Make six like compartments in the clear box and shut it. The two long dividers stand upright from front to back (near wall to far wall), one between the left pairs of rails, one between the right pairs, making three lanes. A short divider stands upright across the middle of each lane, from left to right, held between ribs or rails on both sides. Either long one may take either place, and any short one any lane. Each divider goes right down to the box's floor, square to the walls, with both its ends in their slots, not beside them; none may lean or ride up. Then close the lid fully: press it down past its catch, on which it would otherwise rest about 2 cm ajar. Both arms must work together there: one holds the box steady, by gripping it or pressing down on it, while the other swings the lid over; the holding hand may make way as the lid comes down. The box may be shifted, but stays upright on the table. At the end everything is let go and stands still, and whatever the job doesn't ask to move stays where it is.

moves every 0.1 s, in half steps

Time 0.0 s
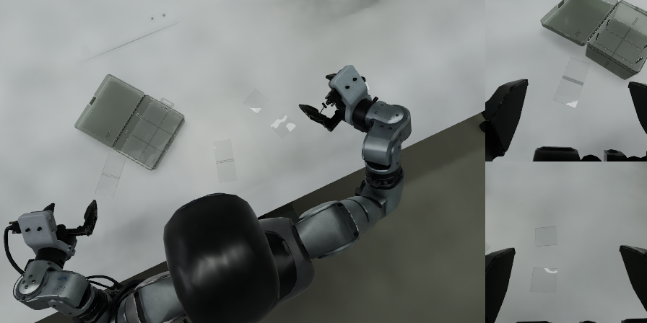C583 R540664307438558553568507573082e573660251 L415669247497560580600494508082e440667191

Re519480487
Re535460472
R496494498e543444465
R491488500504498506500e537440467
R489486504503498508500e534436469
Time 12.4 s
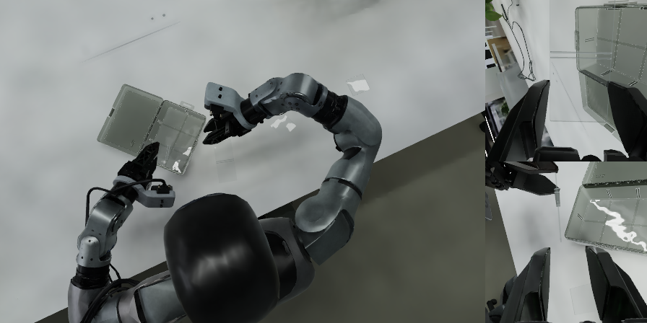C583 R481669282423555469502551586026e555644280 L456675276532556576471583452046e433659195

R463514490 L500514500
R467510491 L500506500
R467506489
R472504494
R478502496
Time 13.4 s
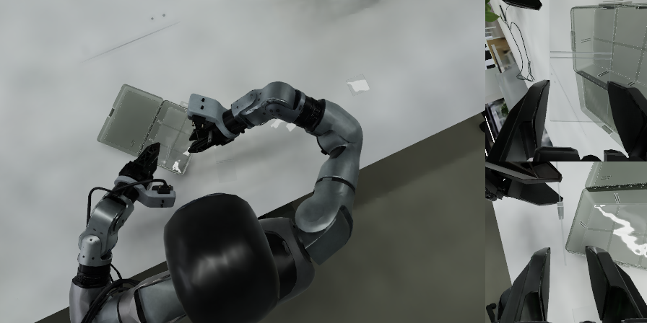C583 R473674278423555469503552585026e549649280 L456677276532556576470582452046e433660195

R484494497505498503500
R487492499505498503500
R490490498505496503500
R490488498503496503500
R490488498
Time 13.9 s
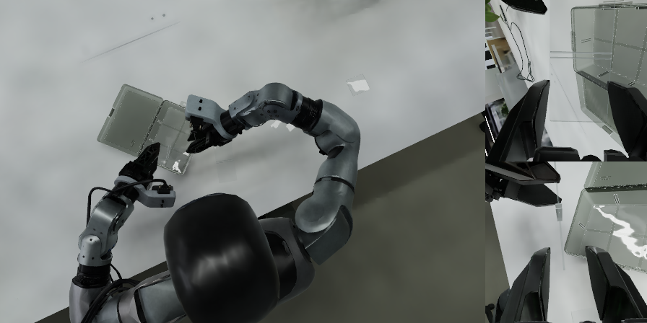C583 R472675278423556470503551586026e548650281 L456677276532556576470582452046e433660195

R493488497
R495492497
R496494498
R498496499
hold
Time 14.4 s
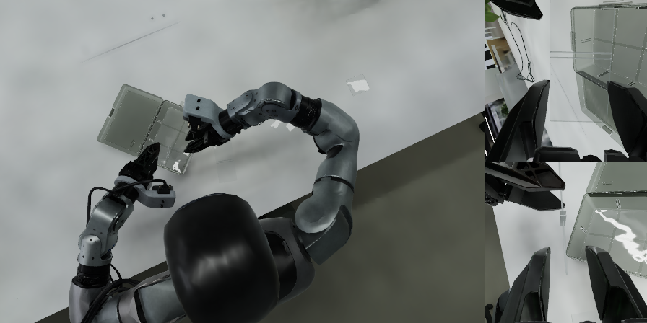C583 R472673278422555469502550586026e547649281 L456677276532556576470582452046e433660195

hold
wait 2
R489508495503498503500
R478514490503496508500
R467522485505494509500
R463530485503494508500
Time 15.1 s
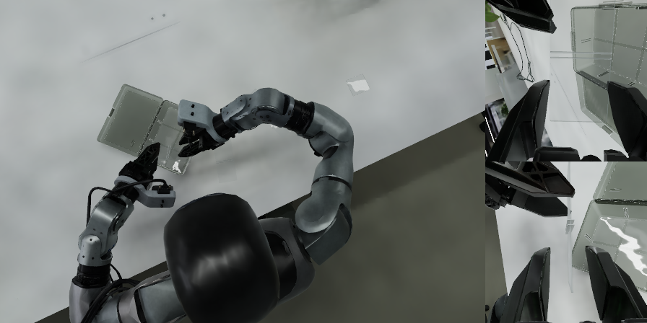C583 R467675276421552467496549587026e545652281 L456677276532556576470582452046e433660195

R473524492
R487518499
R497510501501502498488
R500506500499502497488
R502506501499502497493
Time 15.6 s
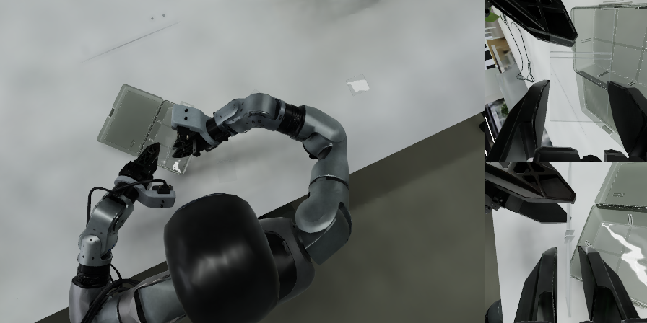C583 R464678275421551468495547588015e542654280 L456677276532556576470582452046e433660195

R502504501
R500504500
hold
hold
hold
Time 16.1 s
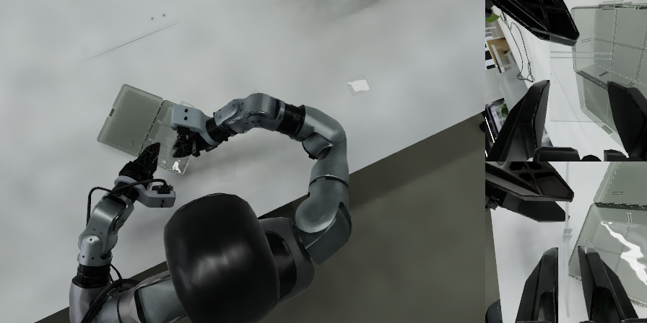C583 R464678275421552468496547588014e542654280 L456677276532556576470582452046e433660195

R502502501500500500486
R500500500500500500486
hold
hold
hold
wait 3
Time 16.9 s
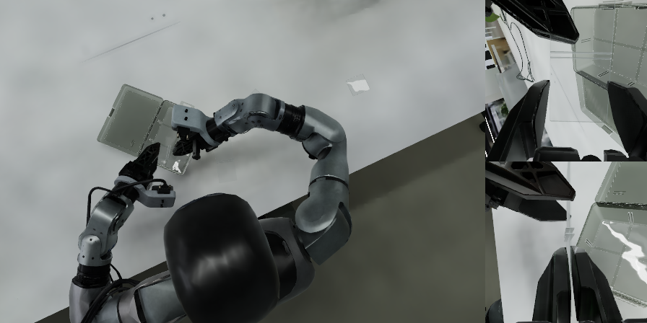C583 R464678275421552467495548588001e542654280 L456677276532556576470582452046e433660195

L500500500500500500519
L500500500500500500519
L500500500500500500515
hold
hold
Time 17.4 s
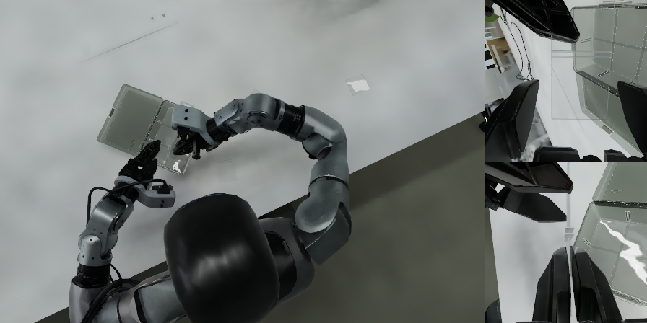C583 R464678275421552468496547588001e542654280 L456677276532556576470582452063e433659195

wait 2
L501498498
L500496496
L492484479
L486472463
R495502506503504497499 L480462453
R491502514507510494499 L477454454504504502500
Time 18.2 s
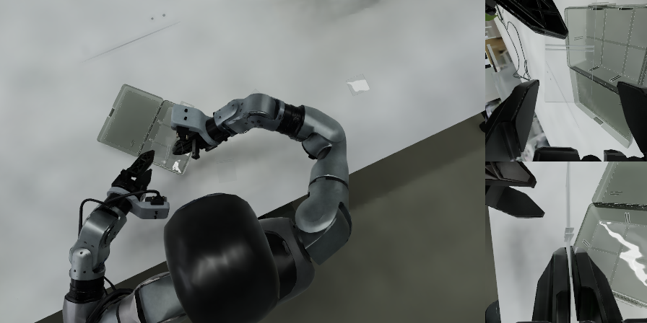C583 R464678276421553470497546589002e541654280 L453674269532558575471581450063e433655190

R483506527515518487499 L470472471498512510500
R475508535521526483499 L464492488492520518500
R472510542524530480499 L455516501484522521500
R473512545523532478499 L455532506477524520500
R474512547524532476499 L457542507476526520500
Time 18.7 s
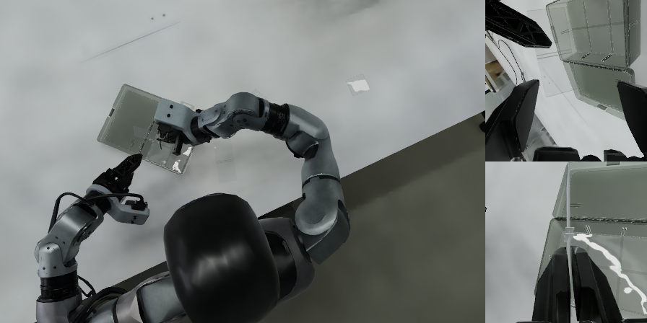C583 R457679284425566496520529594002e533653281 L446673268534568565449571451063e429646193

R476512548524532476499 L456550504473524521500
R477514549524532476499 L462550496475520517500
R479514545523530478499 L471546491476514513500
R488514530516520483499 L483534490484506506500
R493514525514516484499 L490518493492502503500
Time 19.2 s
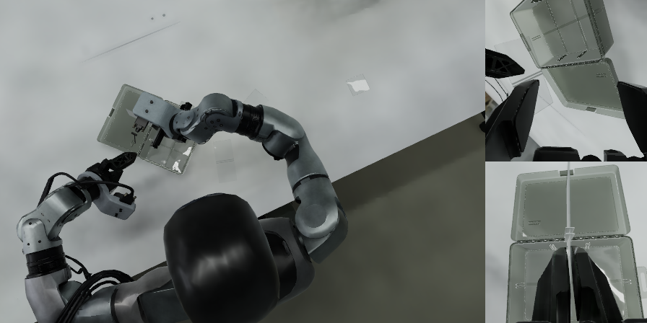C583 R452681292436574521541511590002e522651280 L440680269534579551436559450063e426645203

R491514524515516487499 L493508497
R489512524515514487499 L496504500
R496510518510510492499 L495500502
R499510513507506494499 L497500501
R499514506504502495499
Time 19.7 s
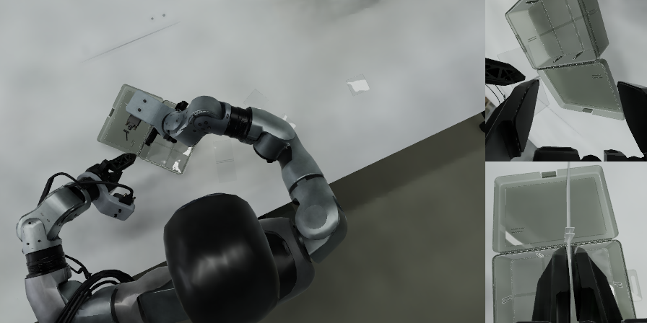C583 R450683295442576529548504587002e518650279 L439680268533580550436558450063e426645203

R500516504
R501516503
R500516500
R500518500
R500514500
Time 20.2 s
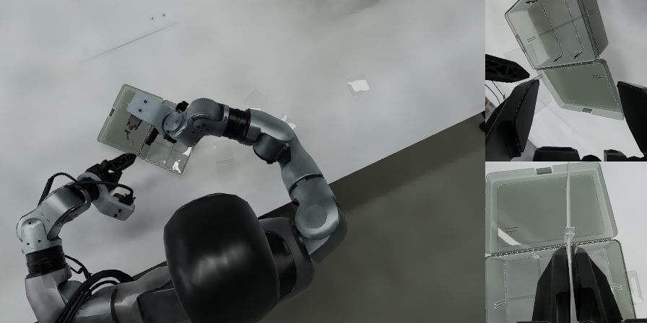C583 R450685296443576530549502587002e517651278 L439680268533580550436558450063e426645203

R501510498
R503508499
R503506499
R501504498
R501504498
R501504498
